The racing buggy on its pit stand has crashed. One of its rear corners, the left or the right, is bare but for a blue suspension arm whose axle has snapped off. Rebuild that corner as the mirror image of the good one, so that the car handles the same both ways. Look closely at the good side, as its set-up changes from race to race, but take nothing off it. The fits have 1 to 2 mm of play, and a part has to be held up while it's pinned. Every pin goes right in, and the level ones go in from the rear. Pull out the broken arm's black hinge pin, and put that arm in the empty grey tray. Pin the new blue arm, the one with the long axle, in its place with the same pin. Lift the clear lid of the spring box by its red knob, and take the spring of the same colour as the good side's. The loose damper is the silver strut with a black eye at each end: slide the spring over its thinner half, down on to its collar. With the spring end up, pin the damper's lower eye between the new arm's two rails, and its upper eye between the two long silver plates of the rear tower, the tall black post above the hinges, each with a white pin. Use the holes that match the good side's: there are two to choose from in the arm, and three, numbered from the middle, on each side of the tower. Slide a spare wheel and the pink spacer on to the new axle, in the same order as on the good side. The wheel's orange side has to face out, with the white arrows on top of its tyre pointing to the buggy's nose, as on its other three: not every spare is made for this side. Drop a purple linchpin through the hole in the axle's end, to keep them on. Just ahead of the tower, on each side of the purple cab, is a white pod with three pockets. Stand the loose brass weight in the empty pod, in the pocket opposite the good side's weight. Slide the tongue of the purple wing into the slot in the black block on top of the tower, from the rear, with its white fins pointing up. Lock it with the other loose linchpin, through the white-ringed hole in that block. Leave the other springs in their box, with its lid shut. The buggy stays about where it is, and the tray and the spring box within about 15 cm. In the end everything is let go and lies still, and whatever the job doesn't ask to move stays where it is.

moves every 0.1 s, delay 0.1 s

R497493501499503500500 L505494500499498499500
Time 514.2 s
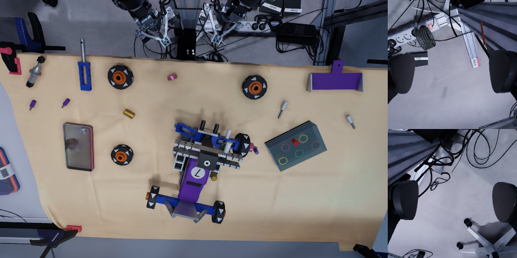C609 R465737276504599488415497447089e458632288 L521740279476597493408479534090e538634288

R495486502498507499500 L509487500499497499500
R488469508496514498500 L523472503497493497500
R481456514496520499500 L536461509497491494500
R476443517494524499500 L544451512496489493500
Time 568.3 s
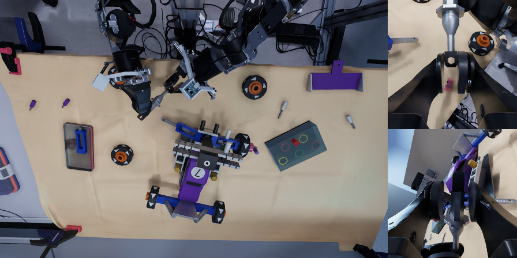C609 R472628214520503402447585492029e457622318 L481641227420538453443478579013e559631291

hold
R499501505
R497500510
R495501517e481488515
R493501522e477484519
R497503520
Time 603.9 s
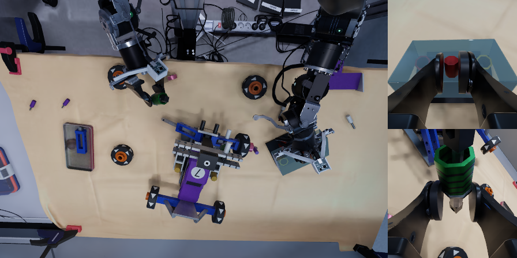C609 R474641220521528407430438465029e448620319 L585649175544540420413500451015e572624268

L487522521477499487490e442525530
L489518516485498492490
L492513510492499496490
L495508504498499499515
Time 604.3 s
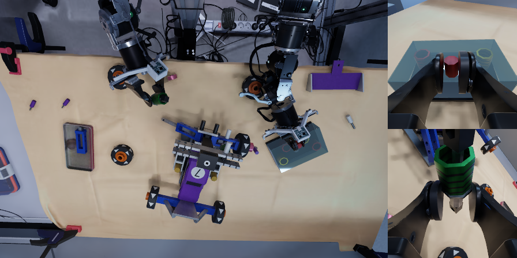C609 R474641220521528407430438465029e448620319 L582653180548509413412501452015e557632278

L498503502499499500515e490502500
L497502500500500501513
L497502500
L497502500
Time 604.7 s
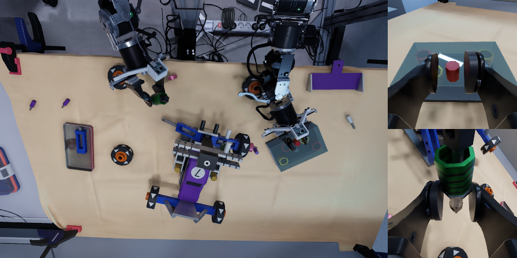C609 R474641220521528407430438465029e448620319 L582653180549505413413500451029e554633278

L498502500
L498502500
hold
hold
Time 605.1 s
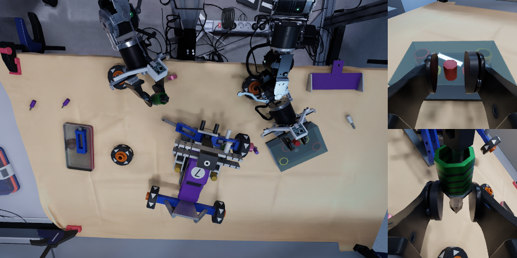C609 R474641220521528407430438465029e448620319 L582653180549505413413500451030e553633278

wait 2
L498494505
L496487510
L501483515501500501500
L506484519503500504500e500499522
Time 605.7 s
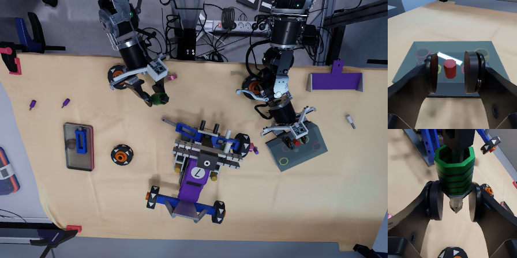C609 R474641220521528407430438465029e448620319 L581652182549506413413499451030e553633280

L525491522506499508500e507497523
L540497526508497511500
L553505526514496512500
L562507525517495510500
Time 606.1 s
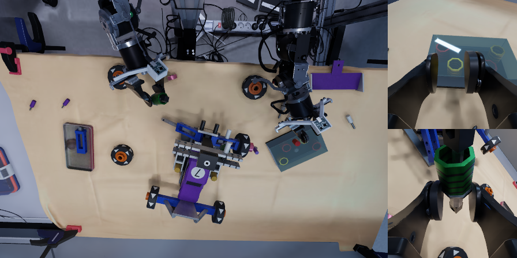C609 R474641220521528407430438465029e448620319 L588650189548520415414493450030e556632288

L565510521518494508500
L563515518519494507500
L554517513517494506500
L546512507513494503500e521490481
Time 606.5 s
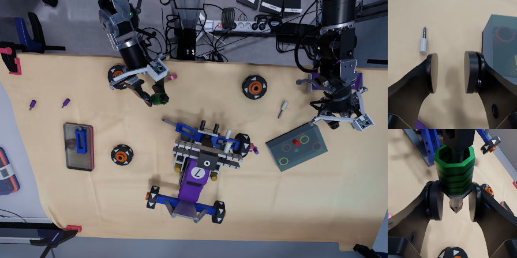C609 R474641220521528407430438465029e448620319 L612659200549552430420496441030e572626288

L531506501508496502500e512494483
L519503499504498501500
L509499497
L505498499
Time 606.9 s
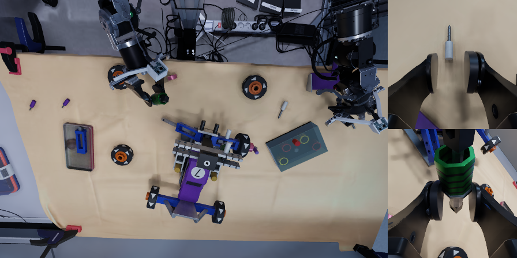C609 R474641220521528407430438465029e448620319 L622663201550561438422500437030e576623283

L502497498
L501498499
L501498499
L501498499
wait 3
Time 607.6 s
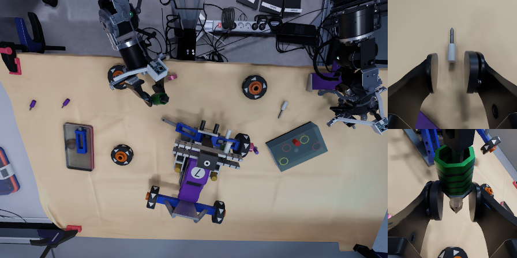C609 R474641220521528407430438465029e448620319 L624662201551560438422500437030e577623282

hold
L501506498500500501490
L503512496500500501490
L504516496500500500494
L504516494
